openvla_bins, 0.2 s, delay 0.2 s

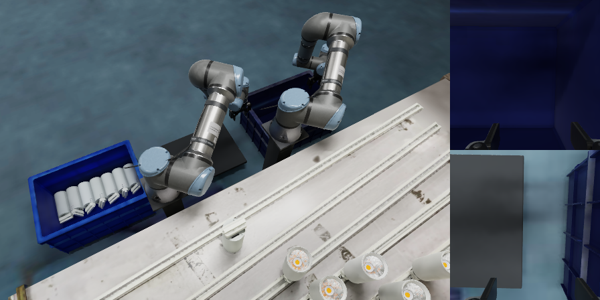R 94 -208 1824, 0 53 85, 89 -39 25, 80. L 611 -436 1960, 1 53 85, 89 -40 24, 74. Camera 1803, 0 -53 -85

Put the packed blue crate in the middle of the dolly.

86 144 117 128 128 128 255 86 145 118 128 128 128 255
